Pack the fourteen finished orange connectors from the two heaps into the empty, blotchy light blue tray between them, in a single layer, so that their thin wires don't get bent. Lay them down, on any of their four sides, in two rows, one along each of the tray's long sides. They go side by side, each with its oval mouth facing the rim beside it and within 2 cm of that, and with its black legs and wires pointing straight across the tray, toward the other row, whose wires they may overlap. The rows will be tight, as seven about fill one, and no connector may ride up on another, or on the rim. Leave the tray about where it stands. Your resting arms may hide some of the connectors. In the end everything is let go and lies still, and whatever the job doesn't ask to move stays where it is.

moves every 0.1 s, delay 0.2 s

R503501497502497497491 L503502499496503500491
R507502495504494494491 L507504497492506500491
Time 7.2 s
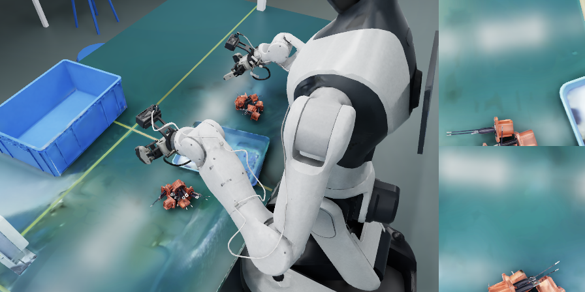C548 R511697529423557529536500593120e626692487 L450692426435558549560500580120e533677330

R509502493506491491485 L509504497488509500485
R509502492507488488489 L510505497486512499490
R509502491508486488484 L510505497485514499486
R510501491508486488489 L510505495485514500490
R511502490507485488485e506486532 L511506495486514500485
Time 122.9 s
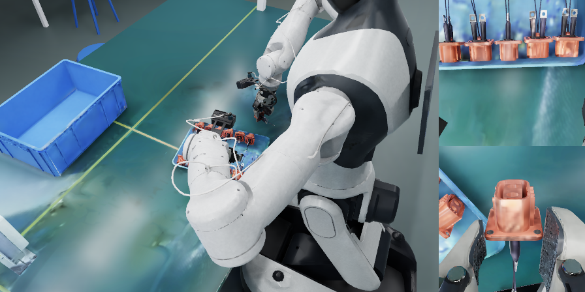C548 R543723489489599507582505557038e591623542 L508703422522575562594501466100e504618314

R503499485500518502490 L489492499503500498500
R502500484499519503490 L490493499
R504501484498518503490 L491494499
R504501484498518503490 L491494498
R504501486498518503490 L491494498
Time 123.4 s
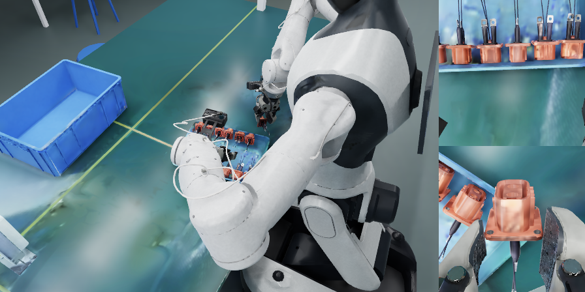C548 R544723481486599509596511525038e585625539 L504699422525571566594499466100e505618313

R504500487497518502490 L492495499
R503500491498510501490 L495497499
R502500492498510502490 L495497499
R501500492498514503490 L495497499
R503501493499511501490 L495497499
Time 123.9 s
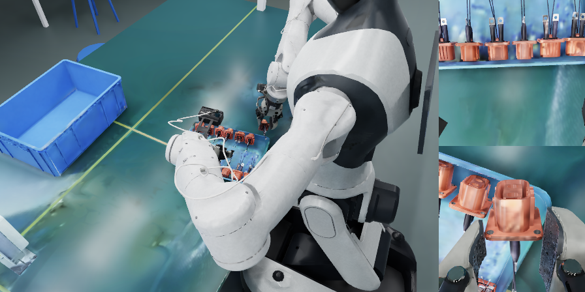C548 R545723476484598510599516496038e583630538 L501697422525571566594499466100e506617313

R503501493498512501490 L496498499
R502500492497516503490e493503496 L495497499
R502500492498513502490e491500496 L495497499
R502500494499507501490 L495497499
R501500497500504501490 L497498499
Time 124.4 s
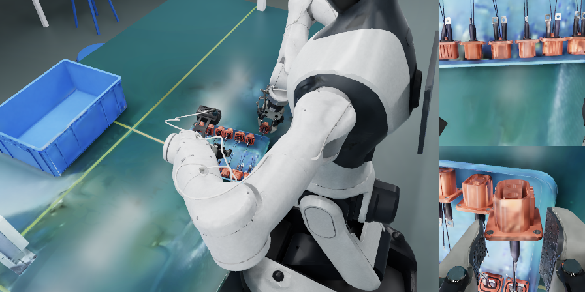C548 R546723473483598511593520470038e582634537 L499696421525571566594499466100e506617313

R501500498 L498499500
hold
hold
hold
hold
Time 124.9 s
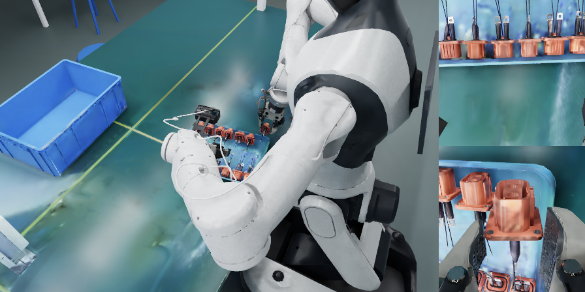C548 R546723472482598511591521465038e579635536 L499695421524571566594499466100e506617312

R495506493
R490512487500499500490
R491518489
R494521493
R499520497e489503492
R500517499e491501494
R500512502
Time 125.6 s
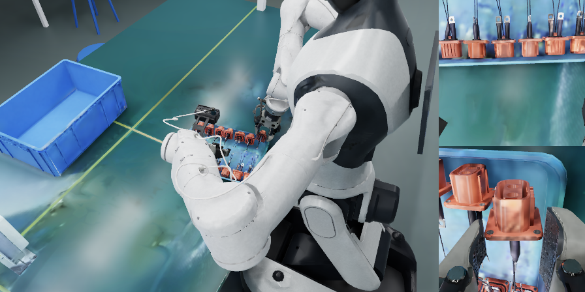C548 R543731467482598510592521466038e574639532 L498695421524571566594499466100e506617312

R499509502
R500505500500500500514
R500502500500500500506
hold
hold
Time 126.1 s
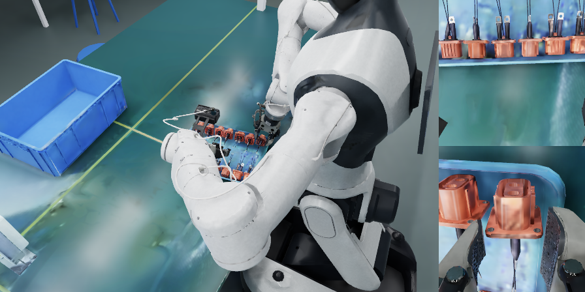C548 R543734468482598511592521466043e572639531 L498695421524571566594499466100e506617312

hold
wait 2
R498485502
R497469504
R487460518501500497513
R480460530501500493513
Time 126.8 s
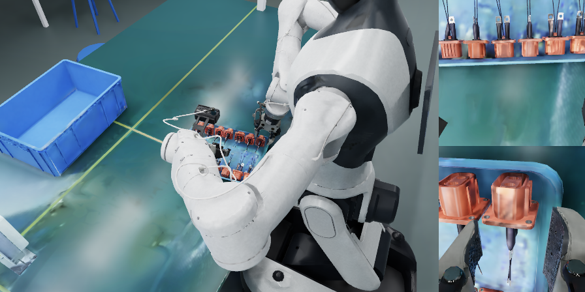C548 R543731468483598511592520466044e573637531 L498695421524571566594499466100e506617312

R472462540502502489523
R470465542503502486516e501466502
R467466543503502491524e502470501
R467465543503502496517
R471466543501502498524
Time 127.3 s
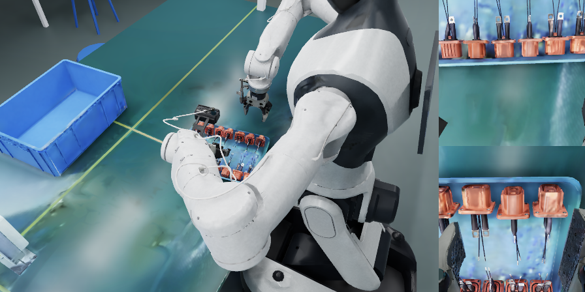C548 R533712485504599513594501467075e578622536 L498695421524571566594499466100e506617312

R471467542501501500516
R482480526501501501510
R493492509
hold
hold
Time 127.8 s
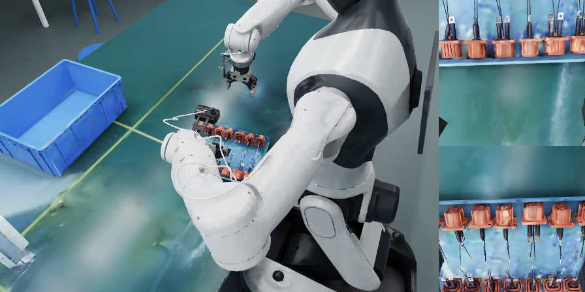C548 R523701500506599515594500465099e581615537 L498695421524571566594499466100e506617312

hold
hold
hold
hold
hold
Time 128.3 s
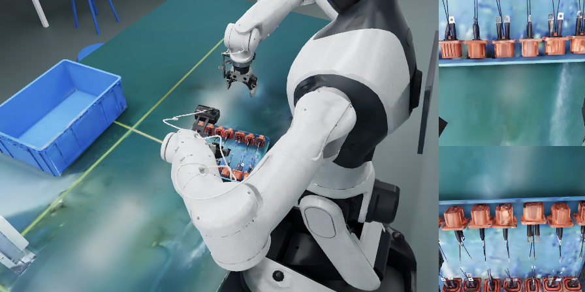C548 R523701500506599515594499465099e581615537 L498695421524571566594499466100e506617312

hold
hold
hold
hold
hold
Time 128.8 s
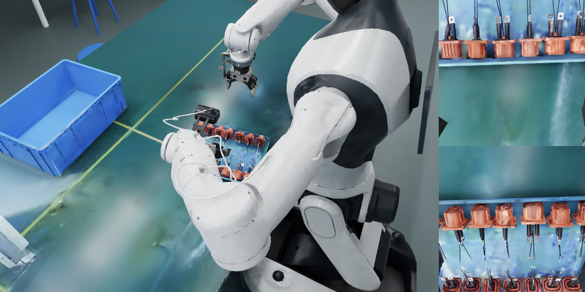C548 R524701500506599515594499465099e581615537 L498695421524571566594499466100e506617312

hold
hold
hold
hold
hold
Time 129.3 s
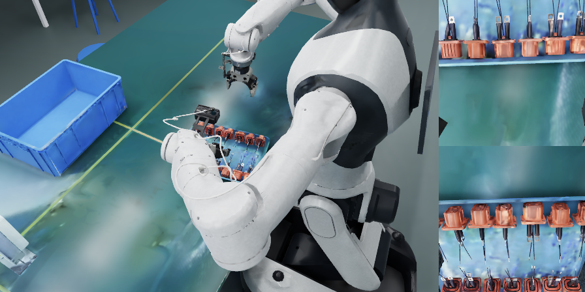C548 R524701500506599515594499465099e581615537 L498695421524571566594499466100e506617312

done
